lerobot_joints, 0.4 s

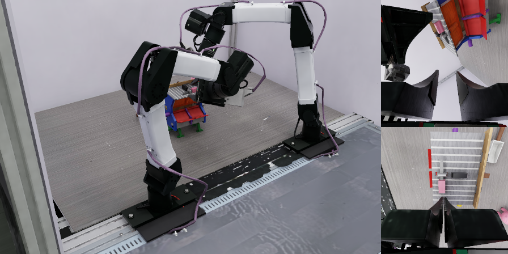R joints 37 102 98 -64 -21 -45, 287 -39 182, 4 50 -87, 100 -8 0, 0. L joints -79 79 57 -32 -54 61, 207 47 210, 85 -19 -48, -37 43 -82, 35. Camera -726 720 745, 71 -50 -50, -58 -82 0
{"right_j1.pos": 37.0, "right_j2.pos": 102.5, "right_j3.pos": 97.6, "right_j4.pos": -64.3, "right_j5.pos": -21.4, "right_j6.pos": -44.6, "right_grip.pos": 0, "left_j1.pos": -79.3, "left_j2.pos": 79.1, "left_j3.pos": 56.5, "left_j4.pos": -32.3, "left_j5.pos": -53.8, "left_j6.pos": 61.4, "left_grip.pos": 39}

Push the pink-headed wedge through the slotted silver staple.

{"right_j1.pos": 37.3, "right_j2.pos": 102.6, "right_j3.pos": 98.0, "right_j4.pos": -64.5, "right_j5.pos": -21.2, "right_j6.pos": -44.0, "right_grip.pos": 0, "left_j1.pos": -79.3, "left_j2.pos": 79.1, "left_j3.pos": 56.5, "left_j4.pos": -32.3, "left_j5.pos": -53.8, "left_j6.pos": 61.4, "left_grip.pos": 39}
